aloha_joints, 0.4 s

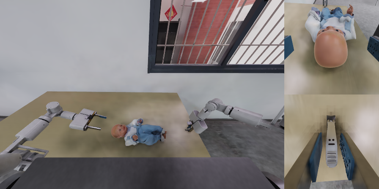R joints -27 44 9 -77 78 73 -54, 417 -429 21, 1 9 -100, 100 -9 0, 22. L joints -110 -56 104 -76 -108 90 86, 400 320 168, -6 -94 -32, -100 4 6, 94. Torso joints 227. Base. Camera 56 -1 739, 77 0 -64, 0 -100 -1
[-1.925, -0.973, 1.823, -1.326, -1.881, 1.571, 1.502, 1.00, -0.469, 0.775, 0.159, -1.339, 1.363, 1.271, -0.947, 0.23, 0.227, 0.000, 0.000, 0.000]

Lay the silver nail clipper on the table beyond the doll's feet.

[-1.925, -0.973, 1.823, -1.326, -1.881, 1.571, 1.502, 1.00, -0.455, 0.767, 0.155, -1.360, 1.368, 1.289, -0.937, 0.00, 0.227, 0.000, 0.000, 0.000]
